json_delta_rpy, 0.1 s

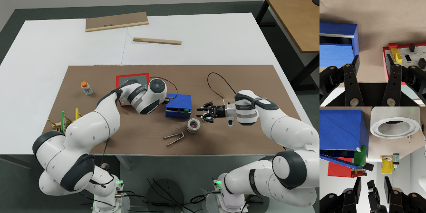R 390 -191 154, 15 91 -39, -99 14 -4, 42. L 436 67 196, 32 1 -95, 2 100 2, 54. Camera -143 49 1130, 51 0 -86, 0 -100 -1

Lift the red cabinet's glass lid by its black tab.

{"right": {"grip": 0.48}, "left": {"position": {"x": 5.2, "y": 20.7, "z": 3.8}, "rotation": {"roll": 0.0, "pitch": -1.3, "yaw": 0.8}, "grip": 0.62}}
